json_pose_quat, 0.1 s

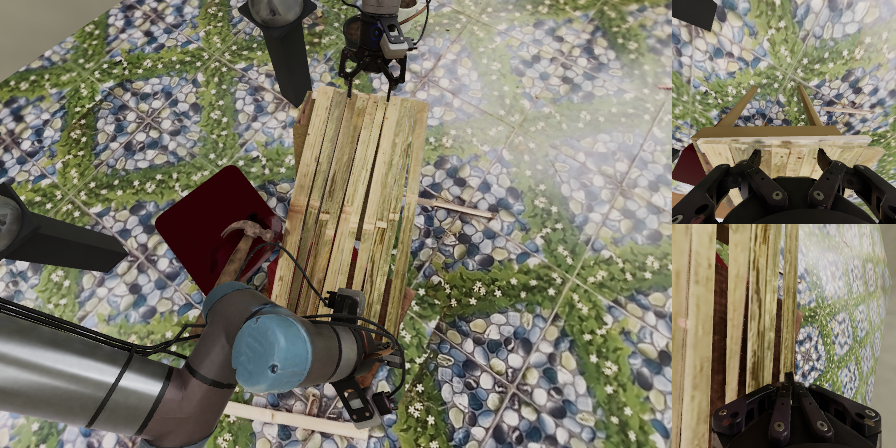R 812 -13 20, 46 29 -84, 71 46 54, 0. L 408 384 17, 28 -39 -88, 82 57 1, 88. Camera 702 -8 600, -21 18 -96, 72 69 -3
{"right": {"position": [0.812, -0.013, 0.020], "rotation": [0.136, 0.459, 0.842, 0.246], "gripper": 0.000}, "left": {"position": [0.408, 0.384, 0.017], "rotation": [0.222, 0.450, 0.857, -0.113], "gripper": 0.088}}

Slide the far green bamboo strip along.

{"right": {"position": [0.809, -0.014, 0.030], "rotation": [0.136, 0.459, 0.843, 0.246]}, "left": {"position": [0.407, 0.385, 0.015], "rotation": [0.219, 0.450, 0.858, -0.113]}}
